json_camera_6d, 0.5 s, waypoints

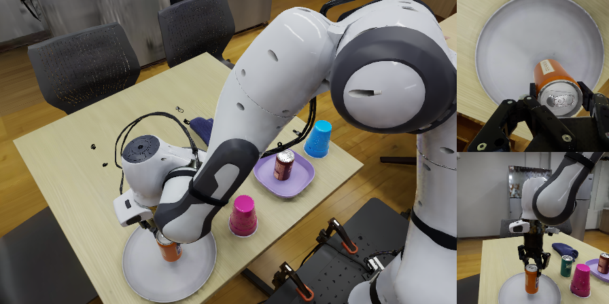R -154 220 839, 1 66 75, 95 23 -21, 58. Camera 907, 0 -64 -77
{"arm": {"position": [-0.154, 0.220, 0.839], "rotation": [0.311, -0.714, 0.628, 0.950, 0.227, -0.213], "gripper": 0.058}}

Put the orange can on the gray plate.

{"arm": {"position": [-0.162, 0.233, 0.859], "rotation": [0.321, -0.727, 0.607, 0.947, 0.244, -0.209], "gripper": 0.018}}
